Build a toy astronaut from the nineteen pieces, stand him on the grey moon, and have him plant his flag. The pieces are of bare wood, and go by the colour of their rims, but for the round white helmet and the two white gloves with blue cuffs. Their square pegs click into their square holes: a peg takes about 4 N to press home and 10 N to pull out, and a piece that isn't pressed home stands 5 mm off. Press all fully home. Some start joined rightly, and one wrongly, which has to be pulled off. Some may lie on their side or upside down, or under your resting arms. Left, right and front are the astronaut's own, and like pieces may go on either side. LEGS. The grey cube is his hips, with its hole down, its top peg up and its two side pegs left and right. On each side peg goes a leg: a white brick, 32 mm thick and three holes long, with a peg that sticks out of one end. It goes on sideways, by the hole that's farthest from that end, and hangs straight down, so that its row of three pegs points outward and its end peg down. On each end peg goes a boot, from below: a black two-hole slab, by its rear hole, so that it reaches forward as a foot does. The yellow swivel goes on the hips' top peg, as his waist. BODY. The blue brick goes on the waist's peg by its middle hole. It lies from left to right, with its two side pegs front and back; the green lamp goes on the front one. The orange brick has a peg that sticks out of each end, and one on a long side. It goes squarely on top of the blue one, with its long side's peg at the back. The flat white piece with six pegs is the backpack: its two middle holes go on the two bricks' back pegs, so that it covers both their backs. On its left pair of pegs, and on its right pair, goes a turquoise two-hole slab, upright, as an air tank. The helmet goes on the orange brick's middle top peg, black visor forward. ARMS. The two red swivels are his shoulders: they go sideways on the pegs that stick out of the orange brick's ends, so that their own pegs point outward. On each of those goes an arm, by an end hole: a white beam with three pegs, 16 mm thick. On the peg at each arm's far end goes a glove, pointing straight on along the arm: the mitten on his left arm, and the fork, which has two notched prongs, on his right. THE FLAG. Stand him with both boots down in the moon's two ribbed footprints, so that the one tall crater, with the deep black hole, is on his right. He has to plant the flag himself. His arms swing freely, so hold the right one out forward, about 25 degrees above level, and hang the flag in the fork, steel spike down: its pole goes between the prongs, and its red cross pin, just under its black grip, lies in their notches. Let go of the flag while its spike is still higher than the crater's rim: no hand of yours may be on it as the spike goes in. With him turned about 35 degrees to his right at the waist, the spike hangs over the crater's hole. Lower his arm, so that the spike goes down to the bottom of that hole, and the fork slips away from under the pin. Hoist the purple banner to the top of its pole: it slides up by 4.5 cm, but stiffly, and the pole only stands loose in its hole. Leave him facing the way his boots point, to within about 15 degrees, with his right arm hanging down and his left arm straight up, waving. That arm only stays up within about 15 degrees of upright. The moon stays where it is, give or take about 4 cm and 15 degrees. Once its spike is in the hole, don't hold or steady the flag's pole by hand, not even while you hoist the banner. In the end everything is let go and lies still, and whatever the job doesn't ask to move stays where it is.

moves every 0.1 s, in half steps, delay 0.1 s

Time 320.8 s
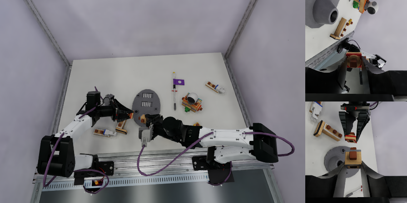C560 R490695341417529548508421561031 L472706354587540529526412540031

L445532541540490554490
L441532539539492556490
L438530542538494558490
L437530544537496560490
L435530543534498560490
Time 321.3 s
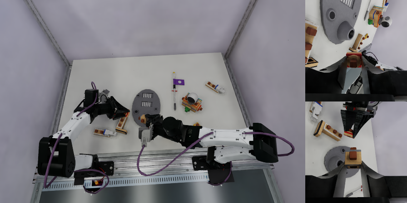C560 R490696341417530548507421561031 L465712359573556540550417525031

L431534546531500561490
L429538546527500561490
L426542547525502560490
L427542546521502560490
L425538545521504560490
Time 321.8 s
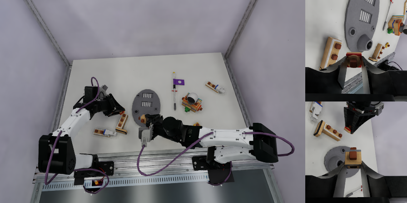C560 R490696341417530548507421561031 L456718365556569547573433511031

L427534546520504558490
L430532545518506557490
L429530542516506556490
L429526542514506555490
L427524541514508557490
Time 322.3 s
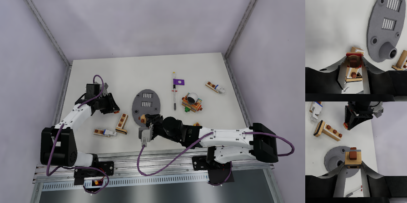C560 R490696341417530548507421561031 L447725371538578550590456502031

L426522543512510560490
L424520542511512562490
L424518542511512562490
L432516544512510556490
L442514547513510549490
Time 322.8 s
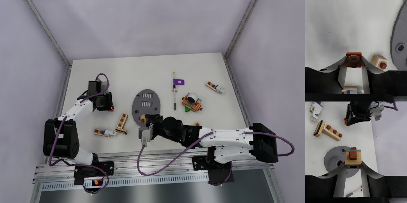C560 R490696341417530548507421561031 L437731377518585550598483493031

L457518539511506535490
L470516532512504524490
L478514525511500517490
L482516518509498514490
L483518511507498513490
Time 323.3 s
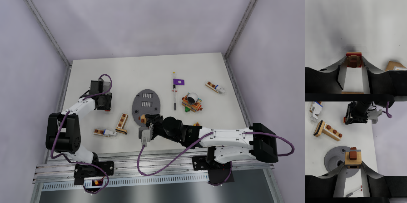C560 R490696341417530548507421561031 L433735380509586551599496488031

L485522503503498511490
L486524502503498511490
L486522502504498509490
L486524502503496511490
L485524499502496510490
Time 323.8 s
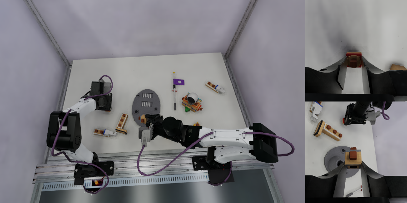C560 R490696341417530548507421561031 L432738380509586551599497488031

L486518502502496510490
L487514500504496509490
L487508500504496509490
L487508500504496509490
L486504502504496509490
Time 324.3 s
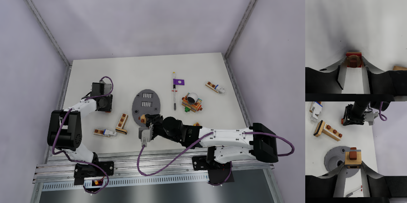C560 R490696341417530548507421561031 L432740380509586550599497488031

L487504503504498509490
L488504501503498508490
L492500503503498506490
L495498502
hold
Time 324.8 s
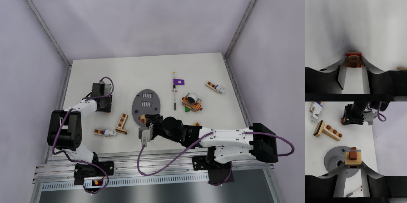C560 R490696341417530548507421561031 L431741380505586551599501489031

hold
R512502529489512499490 L498502495497500501522
R522506557479522496490 L497506487493502501522
R524504558479522496490 L497506487493502501520
R531500570474528498490 L499486475494502499500
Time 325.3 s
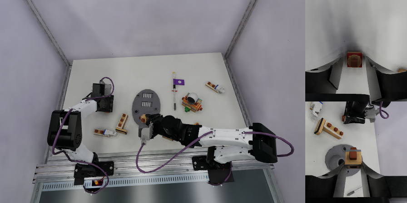C560 R491697344420533550509424564031 L430741380504586552599502489050

R538504567471530499490 L499468463492502498500
R531504554476524499490 L500466462492502498500
R539506559473528500490 L508448468496504498500
R546508560470530498490 L516440472499506497500
R536504548475524501490 L516452477499506497500
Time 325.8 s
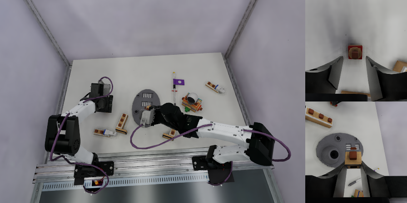C560 R497698356430542558520434572031 L430736377504586551599503489051

R541502551475526501490 L539448495502512496500
R544506541475526501490 L556448513504516497500
R542504540475524501490 L567448523505518496500
R547500544476528503490 L577450529506520497500
R548500543478528504490 L578464527505518496500
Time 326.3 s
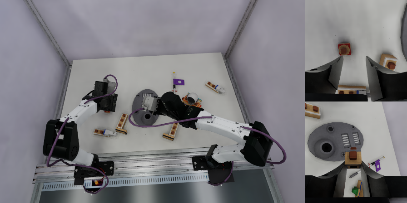C560 R505699365441551562532444576031 L439728377509584554598503479051

R547500540478528504490 L585474524501520498500
R550498539477528506490 L590480522499520497500
R550498537477528506490 L591478520502518496500
R551496536477528506490 L594478519503516495500
R537496524482520504490 L565482513500510496500
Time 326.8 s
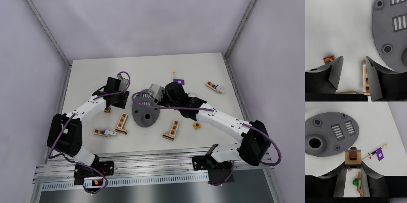C560 R514699373452559565547455576031 L455725381518582554593504464051

R538498522484520505490 L569482515501510494500
R542498519484520505490 L573480515503510495500
R552496527481526506490 L590480513504514493500
R540494523486520506490 L576482510504510493500
R539494520486520506490 L577482508504510493500
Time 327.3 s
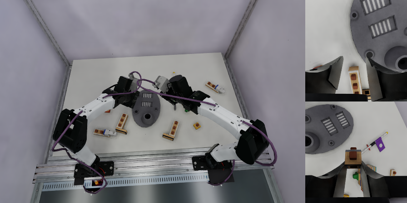C560 R522699378460564566559463572031 L469724381524581553588504454051

R543496518483522507490 L579480509504508493500
R552494522480526508490 L596478511505512491500
R542492519486522506490 L580480510505510491500
R543494513486520506490 L579482505505510491500
R543496509483520507490 L580482503505508491500
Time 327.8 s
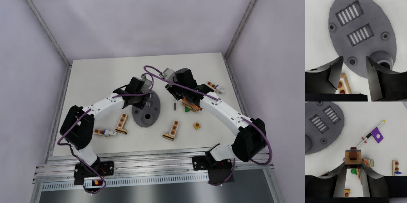C560 R530698382467568565569471566031 L483724380530580551583504445051

R553494514482526509490 L595480500506512489500
R545494514486522506490 L580480501506508489500
R543496509486522506490 L581482497503510490500
R542496506485522508490 L581482495503508490500
R552494509482526509490 L597482491504510488500
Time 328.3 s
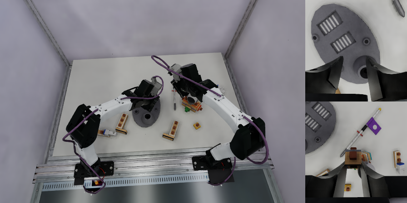C560 R537698384473573563578478558031 L496724377536579550578504438051

R545492510487522507490 L579484491503508490500
R545494505485522508490 L579484487503510490500
R543494500485522508490 L579484487503508490500
R553494503481526510490 L592482482504510488500
R544494502487522507490 L577484486503508490500
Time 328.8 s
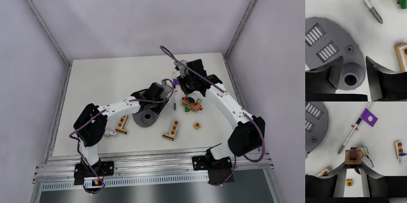C560 R543697386478576561586485550031 L508724373541578548573503432051

R543494500486522509490 L578486480503510490500
R543494495484524510490 L578486480503508490500
R551490497483528511490 L586484477502510488500
R563486504486532511490 L596486466502512488500
R568486504486534511490 L599488461502512488500
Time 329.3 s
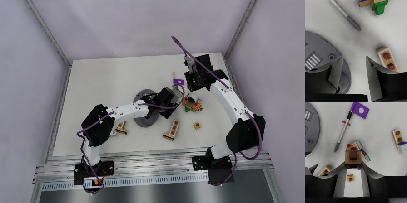C560 R553695388484580558594493534031 L522725366547576545566503425051

R555488502488526510490 L582488472501508489500
R534492500492516507490 L581488470501508489500
R514498494493508505490 L580490467501508489500
R504498493495502504490 L574490471501508489500
R505496496 L581492461501510489500
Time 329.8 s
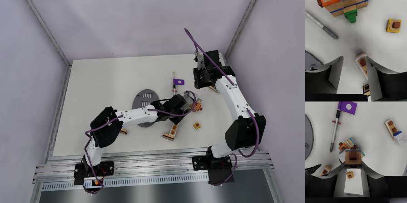C560 R561694389489582556598498522031 L534726359552575541559503420051

R504496497 L580494463499510488500
R504494497 L575492469500508487500
R504496497 L569494475499506488500
R504496500 L559496481498506490500
R504498500 L556496488498504490500
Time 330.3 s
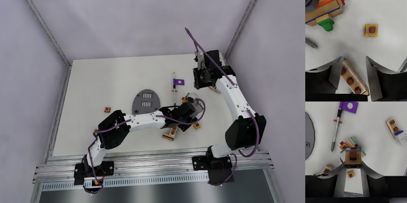C560 R561694388488583555598500522031 L546729350557573537552502415051

L548496489498502490500
L541496490497502492500
L539492491498502490500
L539490493498502490500
L538490492498502490500
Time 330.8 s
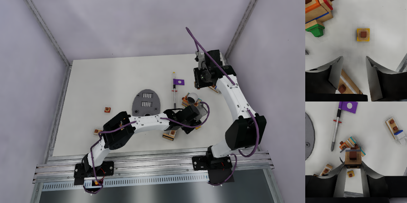C560 R561694388488583555598500522031 L551731347559573535549502413051

L539490493497502492500
L536490492497502492500
L531488496497500492500
L524488497497500492500
L522486500497500492500
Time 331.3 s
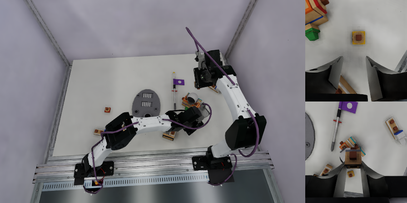C560 R561694388488583555598500522031 L554732346560572535548502412051

L522486500497500492500
L521488499497500494500
L521488499497500494500
L518488500498500495500
L511492497
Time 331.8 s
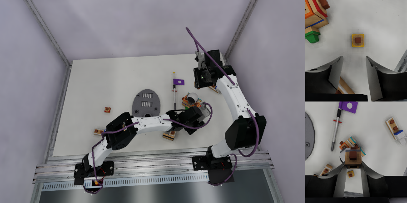C560 R561694388488583555598500522031 L556731347561571535549501413051

L505498496
L503502495
hold
hold
hold
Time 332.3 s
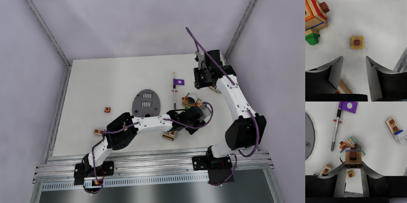C560 R561694388488583555598500522031 L557730347562570535549501413051

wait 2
L509508500497498501508
L520516501497496501508
L527528505497496501507
L524538506
L512536506497498505500
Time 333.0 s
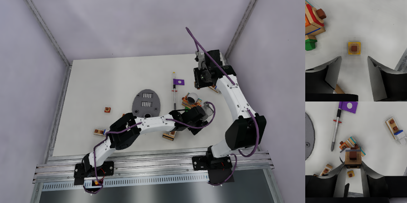C560 R561694388488583555598500522031 L561732347563570535549499413058

L511528510
L506518510
L505514512
L503516511
L503520513
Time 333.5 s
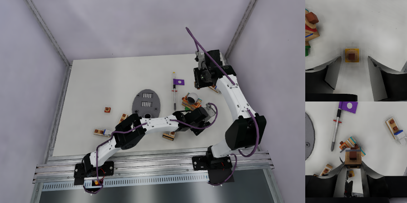C560 R561694388488583555598500522031 L565736348563570535549499413059

L499518511
L497518510
L497516510
L497510510
L493508510
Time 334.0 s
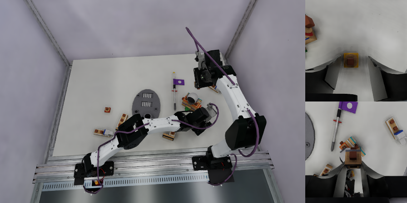C560 R561694388488583555598500522031 L567739349563570535549499413059

L487508507
L487506507
L488506505
L488506505
L489506503
L492504503
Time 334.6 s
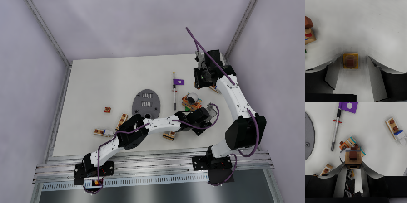C560 R561694388488583555598500522031 L567739349562570534549499413059

L494504503
L495502504
L495500504
L497500505
L498500504
L498500504
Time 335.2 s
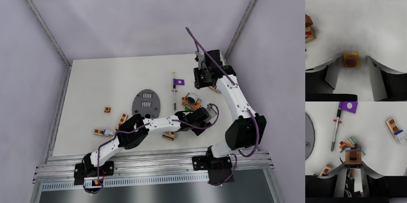C560 R561694388488583555598500522031 L566740349561571534550499413059

hold
L500500500501500498460
L500500500500498500460
L500500500500500500460
L500500500500500500470
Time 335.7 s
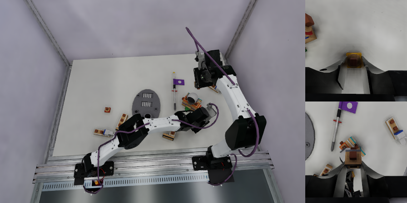C560 R561694388488583555598500522031 L566740349561571534550499413030

L500500500501500498470
L500500500501500498470
hold
hold
hold
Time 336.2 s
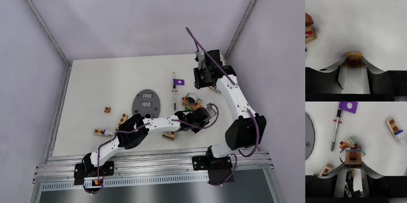C560 R561694388488583555598500522031 L566740349561571534550499413030

hold
hold
hold
hold
hold
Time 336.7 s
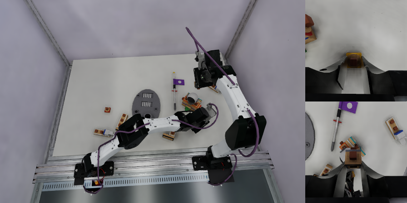C560 R561694388488583555598500522031 L566740349562570535550499413030

R500504496497496496490 L490482497499500506490
R500506491497490494490 L487462495498500508490
R509470496506480489490 L495434493496500503490
R521434499515472483490 L506406489494500495490
R516420499521470481490 L487398503488496489490
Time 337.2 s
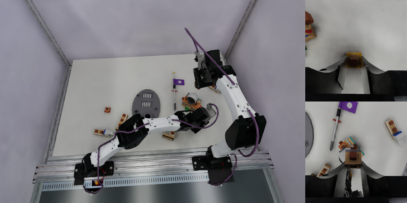C560 R562693388488582555597497525031 L565740349560573534550500413030

R507422495523470482490 L466392518484490483490
R498436483520470483490 L441396531481486481490
R486444475520470483490 L423412537477482484490
R478444473522470484490 L421430531474482484490
R467444472523470485490 L425444520472484485490
